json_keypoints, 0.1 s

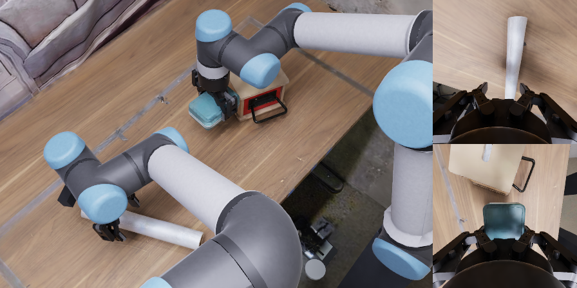R 561 -121 139, -1 0 -100, -99 10 1, 76. L 511 232 103, -28 -13 -95, 42 -91 0, 78. Camera 51 446 1183, 35 -40 -85, -75 -66 0
{"right": {"points": [561.4, -120.9, 258.9, 608.3, -126.1, 138.6, 513.1, -116.4, 139.1]}, "left": {"points": [543.9, 247.8, 217.4, 531.4, 187.9, 103.1, 490.0, 277.0, 103.2]}}

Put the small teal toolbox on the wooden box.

{"right": {"points": [567.6, -191.8, 276.8, 606.0, -201.2, 156.6, 527.9, -182.9, 156.9]}}
